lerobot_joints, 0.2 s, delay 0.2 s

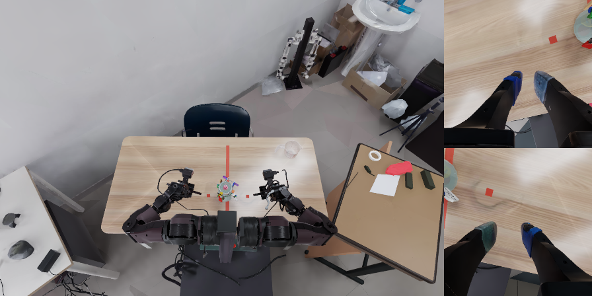R joints 13 66 -33 123 62 -29 -53, 260 -187 183, 41 10 -91, 25 -97 1, 26. L joints -15 -65 29 120 -60 23 61, 261 194 185, 40 -11 -91, -27 -96 0, 13. Camera -195 22 1337, 51 1 -86, 2 -100 0
{"right_j1.pos": 13.0, "right_j2.pos": 66.3, "right_j3.pos": -33.4, "right_j4.pos": 123.3, "right_j5.pos": 61.6, "right_j6.pos": -29.3, "right_j7.pos": -52.8, "right_grip.pos": 29, "left_j1.pos": -15.4, "left_j2.pos": -65.0, "left_j3.pos": 28.9, "left_j4.pos": 119.9, "left_j5.pos": -59.8, "left_j6.pos": 23.0, "left_j7.pos": 61.5, "left_grip.pos": 15}

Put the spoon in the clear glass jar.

{"right_j1.pos": 11.1, "right_j2.pos": 65.9, "right_j3.pos": -30.9, "right_j4.pos": 123.7, "right_j5.pos": 61.4, "right_j6.pos": -28.9, "right_j7.pos": -53.7, "right_grip.pos": 28, "left_j1.pos": -15.4, "left_j2.pos": -65.0, "left_j3.pos": 28.9, "left_j4.pos": 119.9, "left_j5.pos": -59.8, "left_j6.pos": 23.0, "left_j7.pos": 61.5, "left_grip.pos": 15}
